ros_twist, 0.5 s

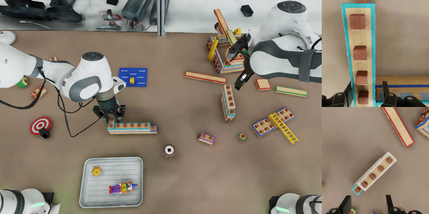R 478 -332 218, 0 0 -100, 75 -66 0, 55. L 368 221 55, -26 -3 -97, 4 -100 2, 44. Camera 11 -1 904, 45 0 -89, 2 -100 1

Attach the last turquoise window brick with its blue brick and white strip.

right_twist: {linear: {x: 0.035, y: 0.002, z: -0.065}, angular: {x: 0.00, y: 0.00, z: -1.00}}
right_gripper: {position: 0.056}
left_twist: {linear: {x: 0.151, y: 0.066, z: 0.166}, angular: {x: 0.07, y: -0.22, z: 0.29}}
left_gripper: {position: 0.044}
